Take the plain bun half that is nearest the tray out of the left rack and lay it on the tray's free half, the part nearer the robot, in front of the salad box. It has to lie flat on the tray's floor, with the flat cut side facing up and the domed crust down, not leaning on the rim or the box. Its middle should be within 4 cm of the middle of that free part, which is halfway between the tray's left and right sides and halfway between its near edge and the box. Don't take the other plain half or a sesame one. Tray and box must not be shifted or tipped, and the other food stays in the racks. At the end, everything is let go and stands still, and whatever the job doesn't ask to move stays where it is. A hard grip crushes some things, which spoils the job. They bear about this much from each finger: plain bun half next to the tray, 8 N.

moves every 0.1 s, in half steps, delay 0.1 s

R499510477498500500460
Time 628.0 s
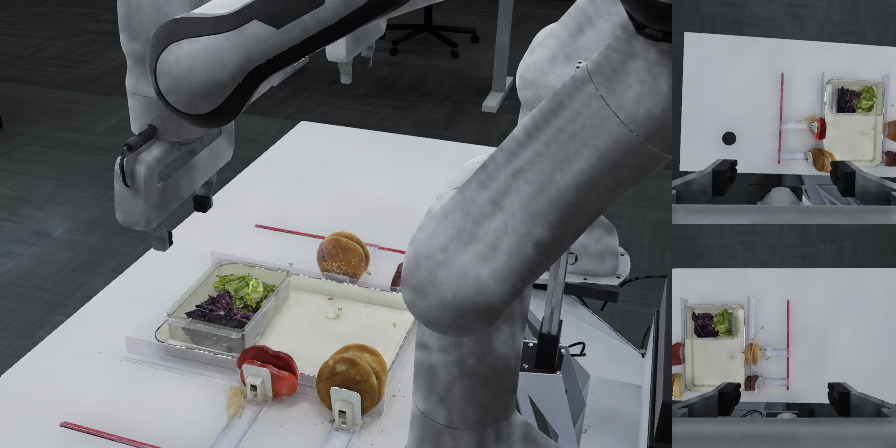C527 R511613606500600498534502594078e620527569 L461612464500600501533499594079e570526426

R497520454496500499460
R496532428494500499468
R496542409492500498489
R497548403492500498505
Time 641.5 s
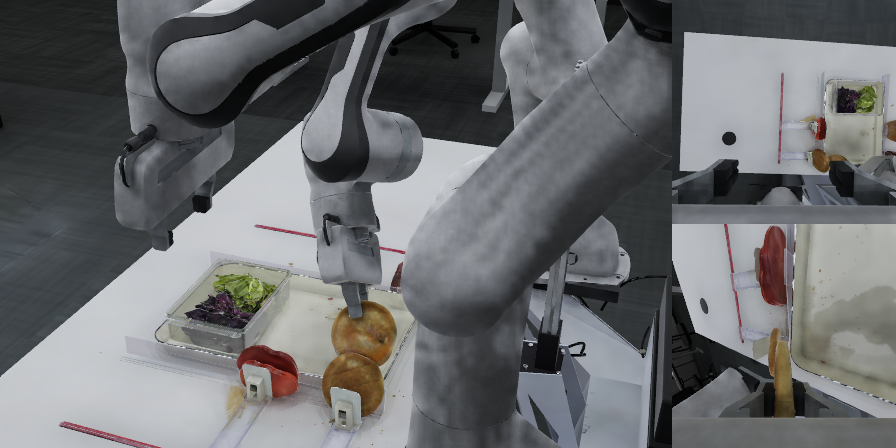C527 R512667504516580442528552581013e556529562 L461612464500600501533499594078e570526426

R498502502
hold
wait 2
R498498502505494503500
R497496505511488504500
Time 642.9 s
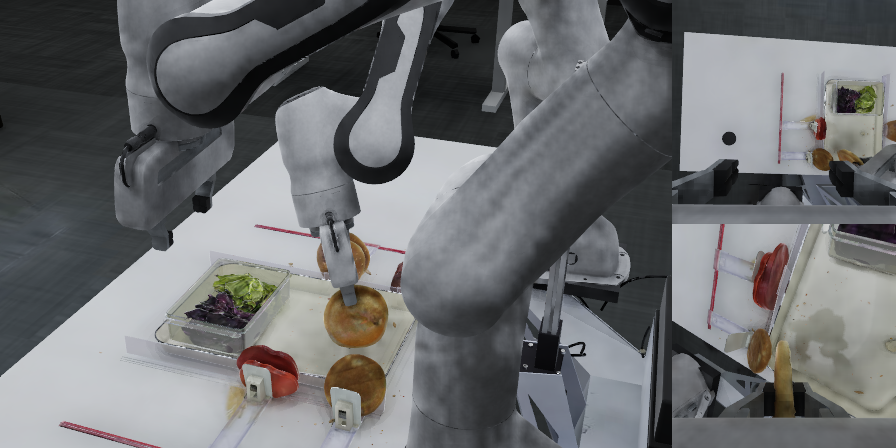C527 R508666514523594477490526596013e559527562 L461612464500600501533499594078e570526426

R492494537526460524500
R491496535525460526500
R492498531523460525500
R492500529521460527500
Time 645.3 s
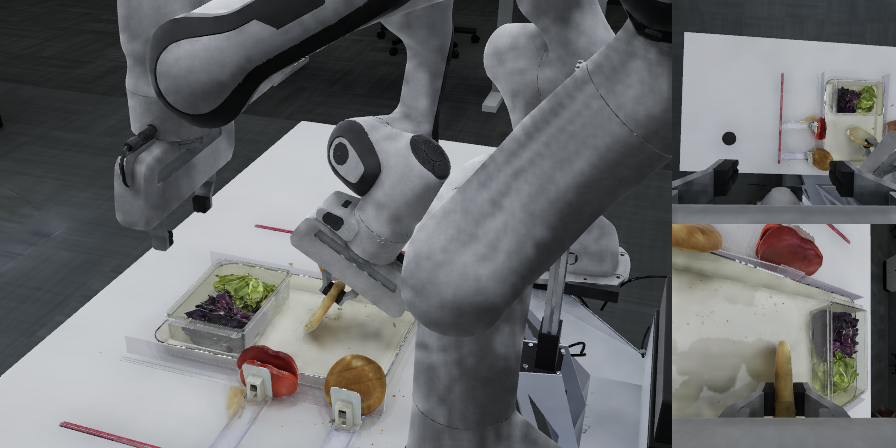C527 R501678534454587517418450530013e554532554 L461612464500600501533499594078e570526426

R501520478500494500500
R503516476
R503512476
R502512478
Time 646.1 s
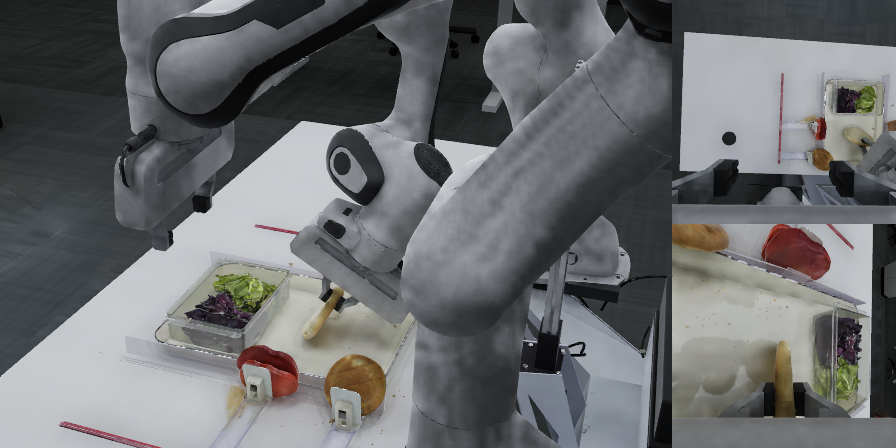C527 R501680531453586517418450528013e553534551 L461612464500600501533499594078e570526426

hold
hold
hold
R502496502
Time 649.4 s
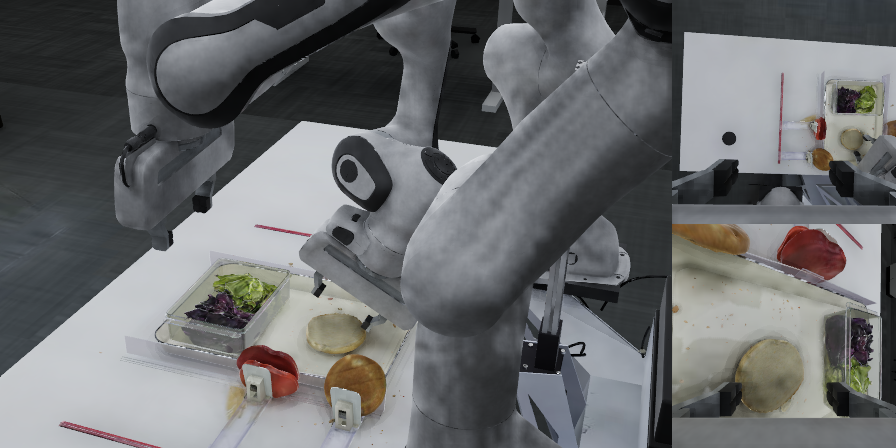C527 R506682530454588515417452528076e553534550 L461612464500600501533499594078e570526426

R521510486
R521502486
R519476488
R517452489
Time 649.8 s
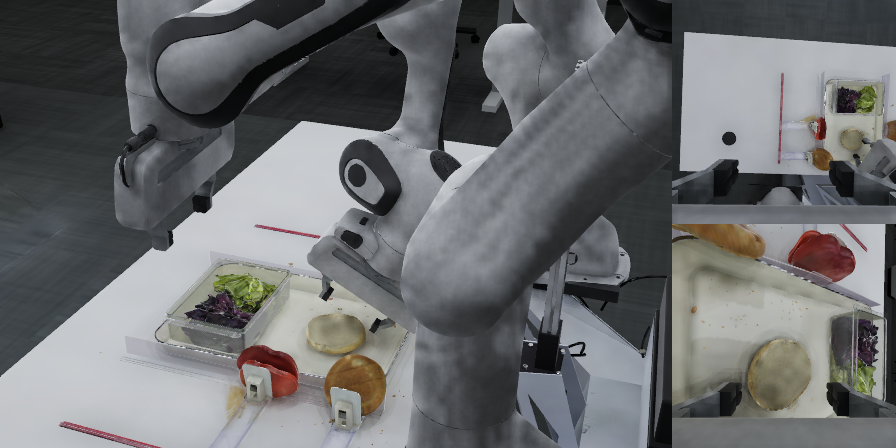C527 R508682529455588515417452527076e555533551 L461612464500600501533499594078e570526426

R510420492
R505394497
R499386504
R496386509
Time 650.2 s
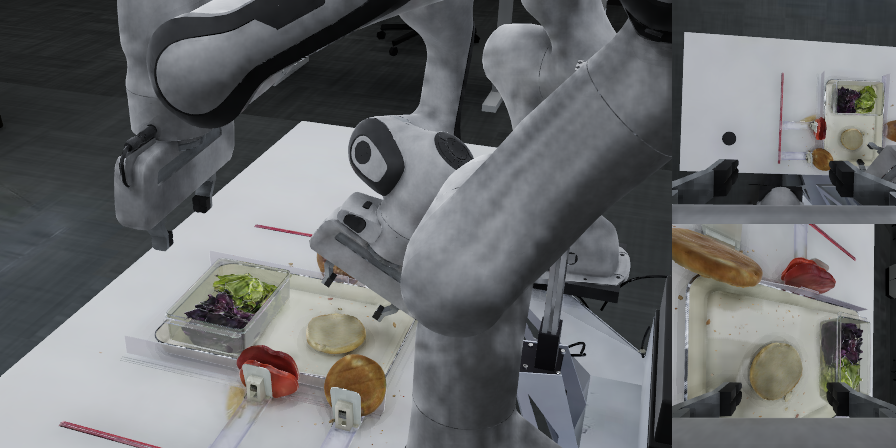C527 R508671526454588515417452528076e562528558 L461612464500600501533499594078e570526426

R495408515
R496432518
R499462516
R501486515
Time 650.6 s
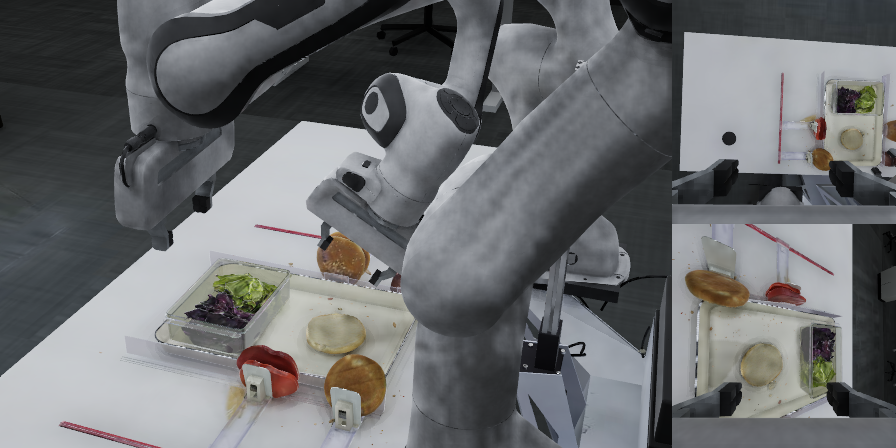C527 R507658527452587514418450528076e572522569 L461612464500600501533499594078e570526426

R502500511506502499500
R500506508507502497500
R499504506504504499500
R499504506
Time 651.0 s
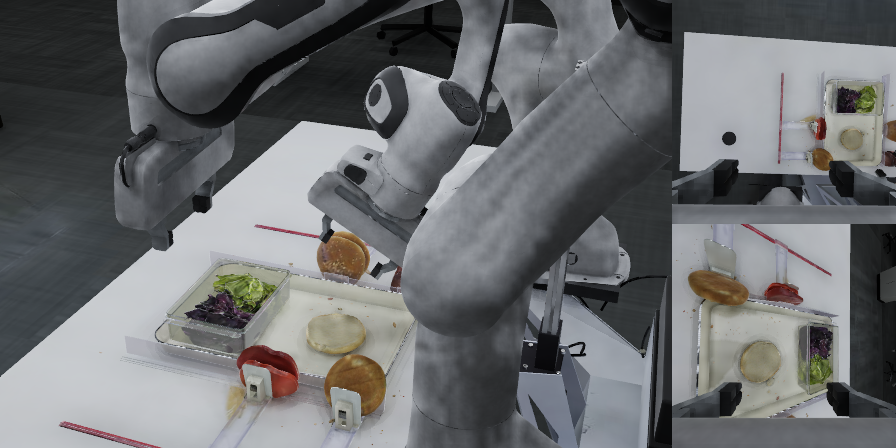C527 R508657528452587514418450528076e574522571 L461612464500600501533499594078e570526426

R499504504
R500504502
hold
hold
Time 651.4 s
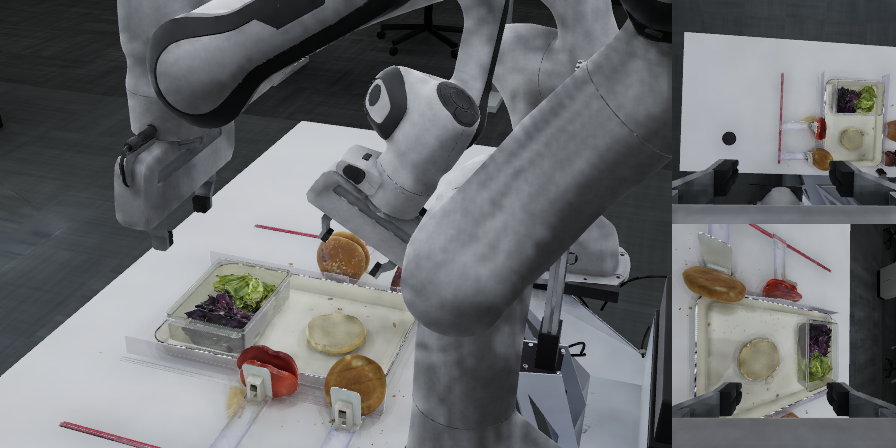C527 R507657529453587516418450528076e574522571 L461612464500600501533499594078e570526426

R500502498
R501502496
R501502496
hold
hold
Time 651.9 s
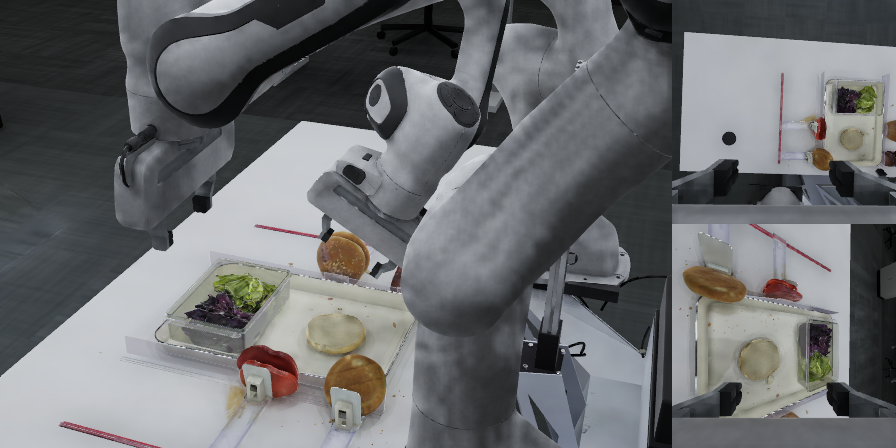C527 R508657529453587516418450528076e574522571 L461612464500600501533499594078e570526426

hold
hold
hold
hold
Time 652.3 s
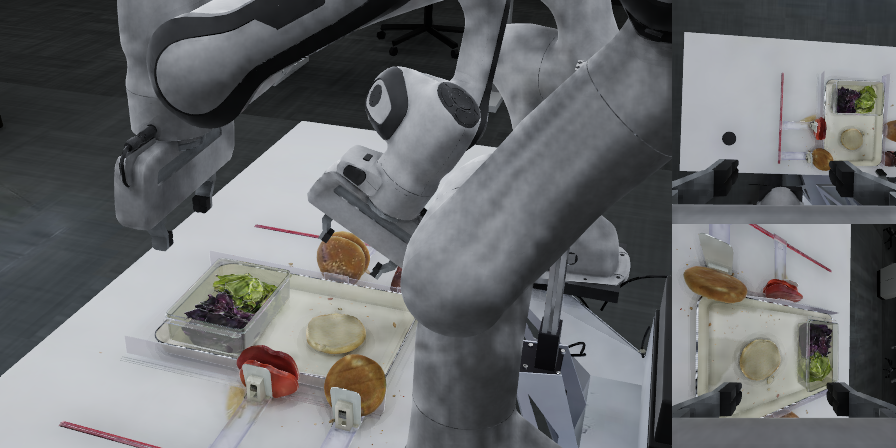C527 R508657529453587516418450528076e574522570 L461612464500600501533499594078e570526426

hold
hold
hold
hold
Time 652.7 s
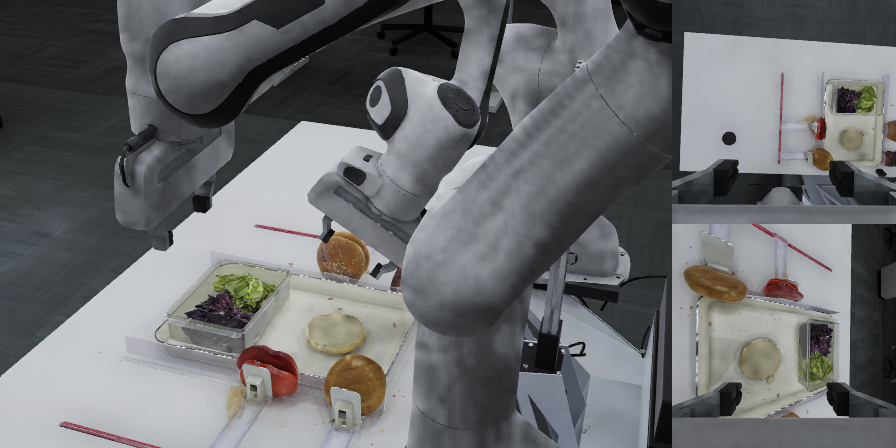C527 R508658529453587516418450528076e574522570 L461612464500600501533499594078e570526426

hold
hold
hold
hold
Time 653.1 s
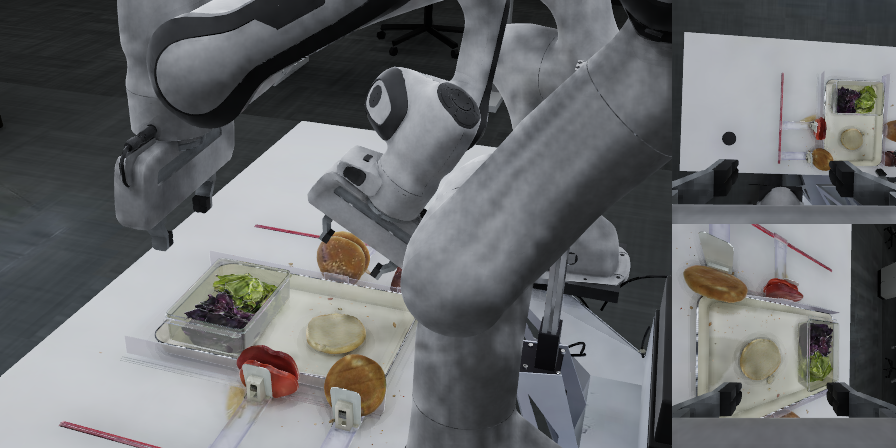C527 R508657529453587516418450528076e574522570 L461612464500600501533499594078e570526426

done
